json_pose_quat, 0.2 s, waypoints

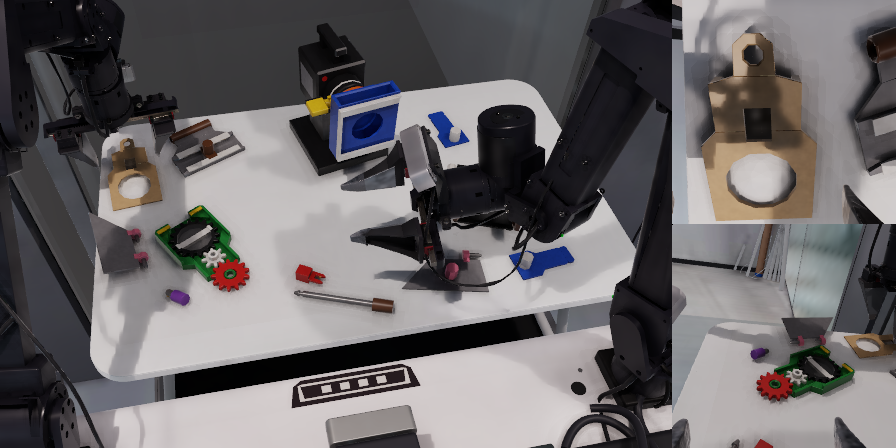R 227 -45 127, 9 99 -15, 99 -7 15, 65. L 453 241 57, 14 1 -99, 10 -99 0, 83. Camera -271 78 698, 64 -12 -76, -19 -98 0
{"right": {"position": [0.227, -0.045, 0.127], "rotation": [0.403, -0.518, -0.552, -0.514], "gripper": 0.065}, "left": {"position": [0.453, 0.241, 0.057], "rotation": [0.002, -0.996, -0.052, -0.070], "gripper": 0.083}}

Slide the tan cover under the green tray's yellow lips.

{"right": {"position": [0.226, -0.045, 0.126], "rotation": [0.403, -0.516, -0.554, -0.514], "gripper": 0.066}, "left": {"position": [0.454, 0.241, 0.042], "rotation": [0.003, -0.996, -0.052, -0.068]}}
